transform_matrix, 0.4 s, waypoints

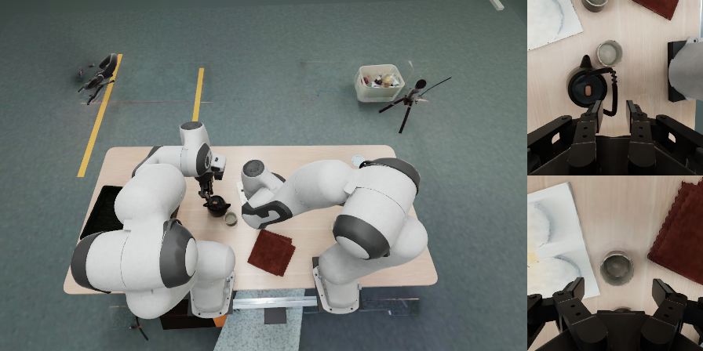R 251 57 119, 0 -1 -100, -100 0 0, 76. L 281 247 197, -29 0 -96, -95 10 29, 28. Camera -175 28 1186, 48 0 -88, -3 -100 -2
right matrix: 0.005 -1.000 -0.002 0.251 -1.000 -0.005 -0.006 0.057 0.006 0.002 -1.000 0.119; gripper: 0.076
left matrix: -0.092 -0.952 -0.292 0.281 -0.995 0.098 -0.004 0.247 0.033 0.290 -0.957 0.197; gripper: 0.028

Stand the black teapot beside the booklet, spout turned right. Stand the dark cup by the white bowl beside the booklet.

right matrix: 0.005 -1.000 0.001 0.251 -1.000 -0.005 0.000 0.055 0.000 -0.001 -1.000 0.119
left matrix: -0.087 -0.953 -0.292 0.281 -0.996 0.092 -0.006 0.249 0.033 0.290 -0.956 0.198
